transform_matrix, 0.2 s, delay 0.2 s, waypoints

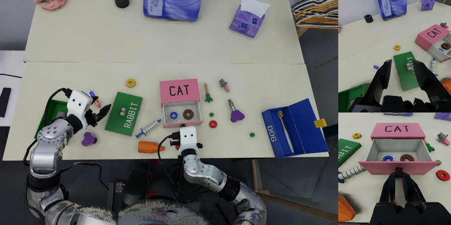R 281 -14 33, 78 23 -58, 28 -96 0, 14. L 293 259 139, 78 -29 -55, -35 -94 0, 45. Camera 146 34 691, 27 2 -96, 19 -98 3
right matrix: 0.553 0.282 0.784 0.281 0.162 -0.959 0.231 -0.014 0.818 -0.001 -0.576 0.033; gripper: 0.014
left matrix: 0.516 -0.350 0.781 0.293 -0.195 -0.937 -0.291 0.259 0.834 -0.002 -0.552 0.139; gripper: 0.045

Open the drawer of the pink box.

right matrix: 0.553 0.274 0.787 0.281 0.154 -0.962 0.226 -0.015 0.819 -0.003 -0.574 0.033; gripper: 0.033
left matrix: 0.512 -0.411 0.754 0.295 -0.259 -0.911 -0.321 0.249 0.819 -0.031 -0.573 0.134
